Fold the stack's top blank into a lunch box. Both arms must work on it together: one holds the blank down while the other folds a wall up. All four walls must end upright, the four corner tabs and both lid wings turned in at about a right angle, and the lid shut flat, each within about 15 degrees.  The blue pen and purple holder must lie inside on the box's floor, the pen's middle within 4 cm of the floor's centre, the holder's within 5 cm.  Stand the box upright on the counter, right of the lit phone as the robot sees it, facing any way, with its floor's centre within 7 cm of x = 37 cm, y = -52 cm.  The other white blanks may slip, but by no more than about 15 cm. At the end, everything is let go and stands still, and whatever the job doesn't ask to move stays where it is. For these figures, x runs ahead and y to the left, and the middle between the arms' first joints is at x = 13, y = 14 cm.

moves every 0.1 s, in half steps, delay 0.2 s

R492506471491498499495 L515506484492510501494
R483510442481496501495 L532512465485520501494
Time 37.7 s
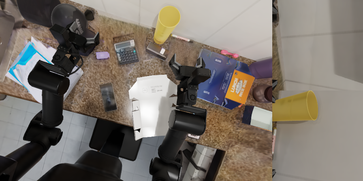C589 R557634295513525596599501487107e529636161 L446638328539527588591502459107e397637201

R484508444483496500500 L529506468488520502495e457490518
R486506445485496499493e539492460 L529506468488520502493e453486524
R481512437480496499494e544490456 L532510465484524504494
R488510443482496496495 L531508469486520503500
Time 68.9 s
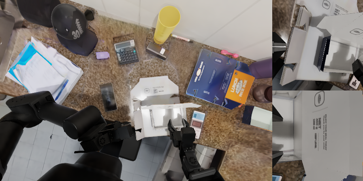C589 R552655213505581558599487510056e558596103 L488658207554584508532488406005e385624227

R517494500501492502500 L425502517503480501506
R515496501501492502500 L429504515503482501507
R515498501501494502500 L428504513501484502508
R514498503501492502500 L427504516501486502505
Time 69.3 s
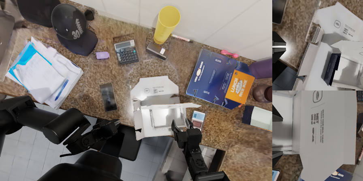C589 R555652213502581559598488513056e559593102 L476658210552584516543491410004e370620223

R516498503501492502500e519468499 L424504519501488502500
R513500502e515474501 L451504512501492502500
R513502500501496502500 L449504512501492504505
R513498506501492504500 L440502516500488500505
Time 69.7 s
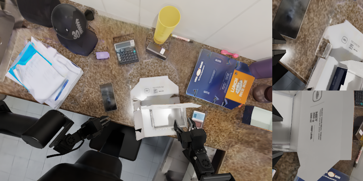C589 R557651214497580560598490518056e562588102 L461658214550584523552492415012e352606218

R519498506501492502500 L424504519501486502500
R517498505 L448506508501492504500
R517498505501496502500 L448506508501494504505
R518496508501492504500 L439502514500490500505
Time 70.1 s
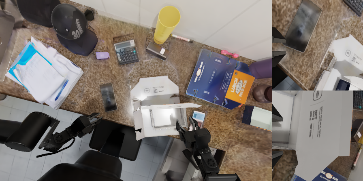C589 R559651215492579560597492523056e564585102 L450658218548583528558493419017e342591216

R522496509501492502500 L421506516499488504500
R515500505 L446508505499492504500
R515498505501496502500 L449508506499492503505
R517496506501492504500 L438504512500488500505
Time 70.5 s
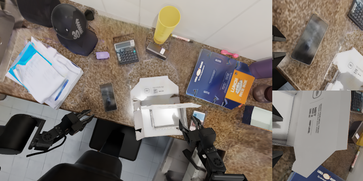C589 R562650216487579560596494528056e566584103 L439658222546583532563495423021e337575215

R524496508501492502500 L420508519501486504500
R517498506 L444508505499492504500
R515498507503496501500 L445508507499492504505
R516496509503492503500 L439504514500490500500
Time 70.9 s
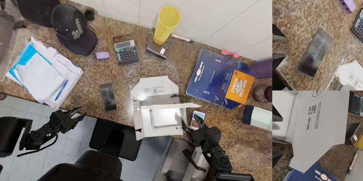C589 R565649217483578560595496532056e567582105 L428659225543582536569496427026e336561215

R522498509501492502500 L421508518501488504500
R517498506 L447508511499492504500
R515498507501496502500 L448506510499492503505e510466511
R516496509501492504500 L438502516502488499500e512462510
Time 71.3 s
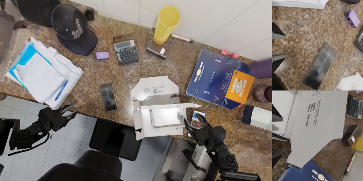C589 R567648219478577560593498537056e569581106 L417659228541582540573497432030e337550216

R523494511503492501500 L421506516501488504500
R517496506 L447506507499492503500
R515496507501496502500 L448506510501492502505
R516496509501492504500 L438504516503488501500
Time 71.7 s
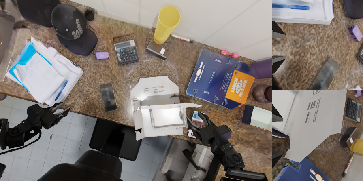C589 R570648220474576560591499541056e571581108 L406659231538582543578498437035e339544217

R521494511503492501500 L428506518501488504500
R517498506 L450504510501492502500
R513498506501496502500 L458502509501492502500
R511496507 L460502508500492500500
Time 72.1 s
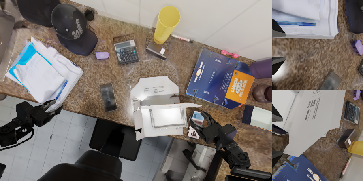C589 R572647221469575559589501545056e573580109 L395660234534581547582499442039e340540217

R513498506501496502500 L461502510501494502500
R508498505 L469502507501494502500
R510500505 L474502505
R506500504502498499500 L478502504
